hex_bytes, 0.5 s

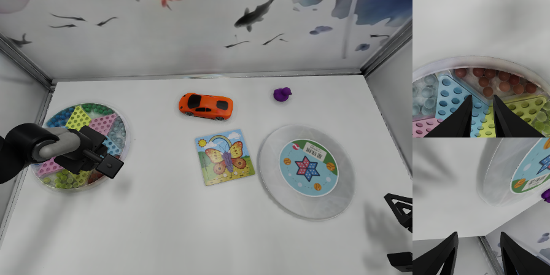R 455 466 33, -8 72 69, -80 -46 38, 43. L -280 499 146, 1 100 0, -47 1 -88, 21. Camera 551, 1 92 39, 100 -1 0

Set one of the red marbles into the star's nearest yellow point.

8008008008008008007F480C80B87F800800800C24
